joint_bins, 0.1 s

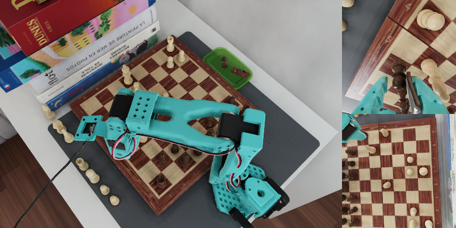R joints -38 -1 7 81 -88, 164 112 71, 7 3 -100, 61 -80 2, 10. Camera -26 180 559, 34 -29 -89, -64 -77 1

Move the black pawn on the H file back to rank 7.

125 121 136 128 127 0
